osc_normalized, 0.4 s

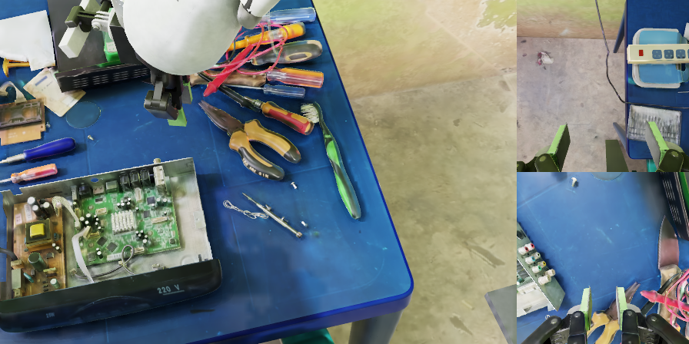R 415 -84 61, 0 -1 -100, 90 -44 1, 31. L 350 530 400, 47 -2 -88, 0 -100 3, 87. Camera -109 -53 709, 52 -14 -85, -27 -96 -1

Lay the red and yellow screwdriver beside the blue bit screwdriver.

[-0.027, -0.286, 0.001, 0.009, 0.006, -0.192, 0.28, 0.000, 0.000, 0.000, 0.000, 0.000, 0.000, -1.00]
